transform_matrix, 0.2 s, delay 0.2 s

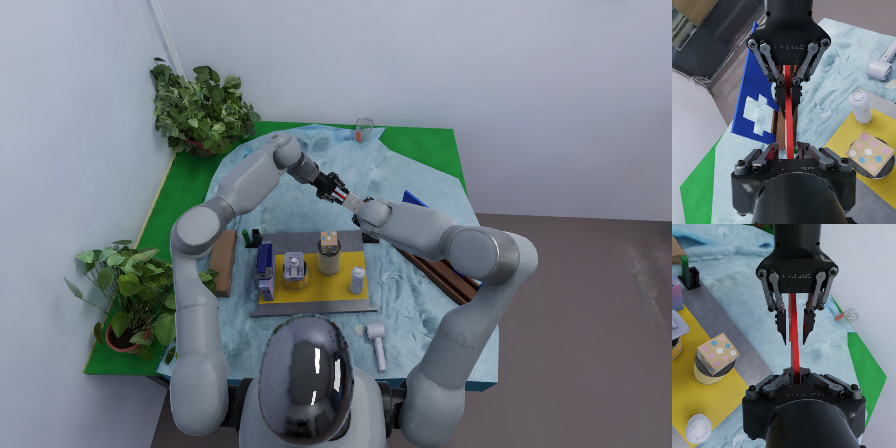R 615 -106 350, 65 11 -75, 67 -55 50, 8. L 647 -70 348, 1 -66 -75, -67 55 -50, 27. Camera -132 -40 1397, 55 1 -84, 2 -100 1
right matrix: 0.362 0.670 0.648 0.615 0.828 -0.551 0.106 -0.106 0.428 0.498 -0.754 0.350; gripper: 0.008
left matrix: -0.744 -0.668 0.011 0.647 -0.506 0.552 -0.663 -0.070 0.437 -0.499 -0.748 0.348; gripper: 0.027

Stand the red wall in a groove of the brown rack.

right matrix: 0.362 0.669 0.650 0.615 0.828 -0.551 0.106 -0.106 0.429 0.499 -0.753 0.350; gripper: 0.000
left matrix: -0.743 -0.669 0.013 0.647 -0.507 0.550 -0.664 -0.062 0.437 -0.499 -0.748 0.358; gripper: 0.028
